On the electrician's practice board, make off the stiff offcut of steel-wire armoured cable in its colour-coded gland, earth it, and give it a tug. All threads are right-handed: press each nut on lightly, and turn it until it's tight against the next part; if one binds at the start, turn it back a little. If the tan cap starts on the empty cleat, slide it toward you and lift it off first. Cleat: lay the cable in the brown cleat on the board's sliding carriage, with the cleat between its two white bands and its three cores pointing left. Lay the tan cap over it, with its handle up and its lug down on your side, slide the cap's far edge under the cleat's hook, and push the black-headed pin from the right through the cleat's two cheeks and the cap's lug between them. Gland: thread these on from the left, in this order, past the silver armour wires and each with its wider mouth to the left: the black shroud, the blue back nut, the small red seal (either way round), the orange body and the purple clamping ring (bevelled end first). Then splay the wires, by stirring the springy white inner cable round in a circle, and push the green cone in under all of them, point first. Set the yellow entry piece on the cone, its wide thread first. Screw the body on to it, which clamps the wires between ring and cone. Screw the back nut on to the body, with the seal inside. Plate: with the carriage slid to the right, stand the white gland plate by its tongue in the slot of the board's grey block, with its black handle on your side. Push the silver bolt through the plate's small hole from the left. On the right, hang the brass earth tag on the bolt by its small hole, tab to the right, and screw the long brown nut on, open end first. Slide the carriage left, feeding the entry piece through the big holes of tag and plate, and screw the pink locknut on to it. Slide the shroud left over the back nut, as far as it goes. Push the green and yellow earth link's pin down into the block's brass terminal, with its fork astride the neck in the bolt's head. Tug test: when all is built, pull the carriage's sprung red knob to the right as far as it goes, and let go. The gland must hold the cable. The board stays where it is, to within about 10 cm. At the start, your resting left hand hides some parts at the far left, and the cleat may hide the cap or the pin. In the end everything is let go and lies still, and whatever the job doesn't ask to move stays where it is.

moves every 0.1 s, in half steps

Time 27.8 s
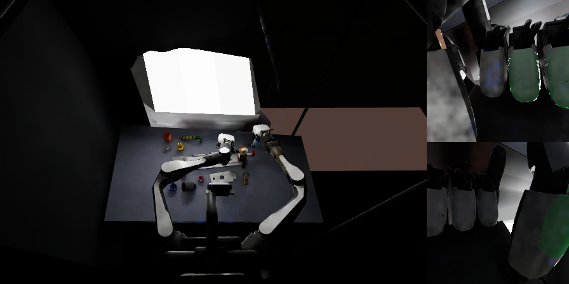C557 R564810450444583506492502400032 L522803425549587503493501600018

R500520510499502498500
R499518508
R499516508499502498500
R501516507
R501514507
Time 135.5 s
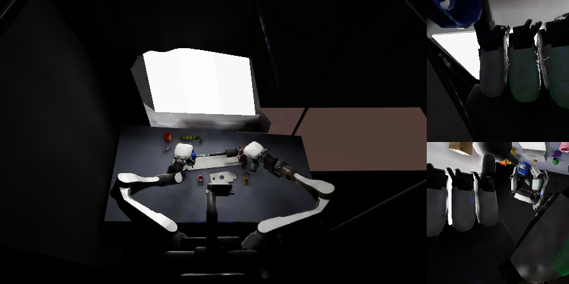C557 R547795407444582489548521415091 L474804419574559533487465593041

L584496503499504496490
L560496502499502496490
L537498502
L524498502
L515498503
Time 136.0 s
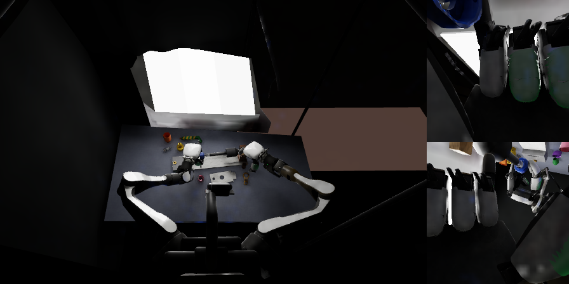C557 R547795407444582489548521415091 L485804419575558532488465593041

L512498503
L513500500
L511498501
L511498501
L511498501
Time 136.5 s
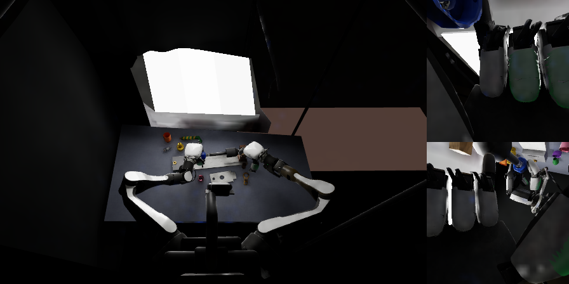C557 R547795407444582489548521415091 L487803420575558532487465593041

L510498500
L511498501
L514498502
L516498501
L518498501
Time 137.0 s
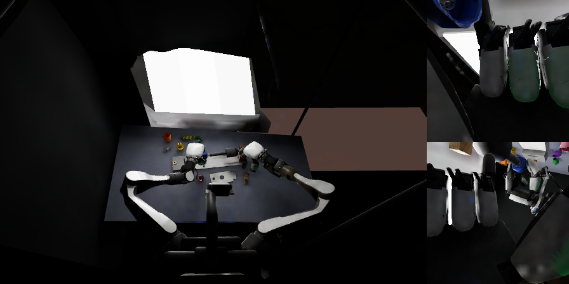C557 R547795407444582489548521415091 L489803420575558532487465593041

L520498500
L516498501
L516498501
L516500501
L514498502
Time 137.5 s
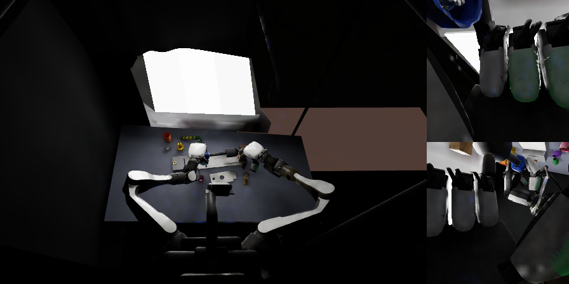C557 R547795407444582489548521415091 L492803420575558532487465593041

L517498502
L517498502
L513498500
L510498500
L504498499
